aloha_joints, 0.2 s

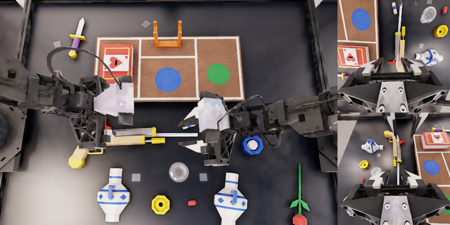R joints 1 6 48 1 -14 -1, -9 -31 77, -3 77 -64, 100 3 -1, 36. L joints 3 -5 43 2 36 -2, 26 136 76, 4 -27 -96, -100 -6 -2, 60. Camera -131 -2 693, 27 1 -96, 0 -100 -1
[0.051, -0.083, 0.751, 0.043, 0.627, -0.034, 0.99, 0.023, 0.105, 0.832, 0.024, -0.243, -0.018, 0.60]

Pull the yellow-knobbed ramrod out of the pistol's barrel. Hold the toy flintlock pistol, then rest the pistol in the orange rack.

[-0.034, -0.101, 0.848, 0.050, 0.489, -0.111, 1.00, 0.029, 0.183, 0.788, 0.054, -0.238, -0.048, 0.59]
